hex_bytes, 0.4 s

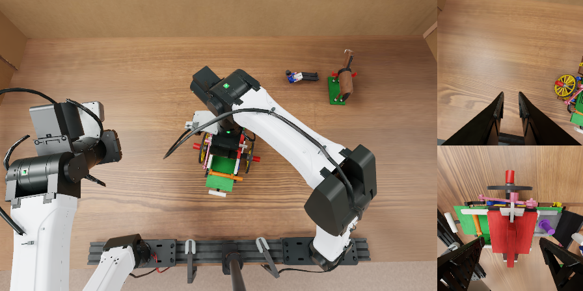R 22 637 233, -1 100 -1, 22 1 98, 88. L -267 558 201, -9 85 52, 99 0 17, 25. Camera 791, 0 95 32, 100 0 0

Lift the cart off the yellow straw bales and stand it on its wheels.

802803876800800800092800800800800800800B93
